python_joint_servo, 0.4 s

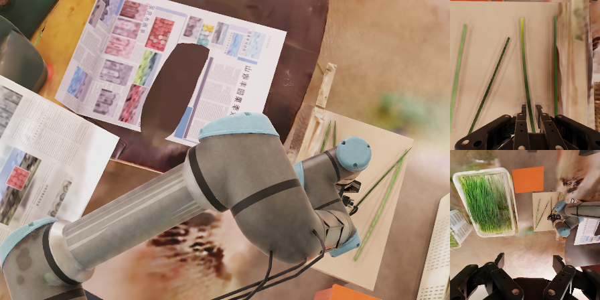R joints 46 -126 111 -95 -69 -42, 380 -329 598, 47 4 -88, -2 100 3, 88. L joints 50 -22 87 -155 -90 -45, 593 -42 -105, 0 0 -100, -10 99 0, 19. Camera 163 53 1363, 25 13 -96, 46 -89 0
right.servo_j([0.795, -2.196, 1.944, -1.660, -1.209, -0.729])
right.gripper.move(0.088)
left.servo_j([0.877, -0.383, 1.520, -2.713, -1.576, -0.788])
left.gripper.move(0.019)

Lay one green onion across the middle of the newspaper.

left.servo_j([0.876, -0.380, 1.519, -2.717, -1.575, -0.899])
left.gripper.move(0.023)
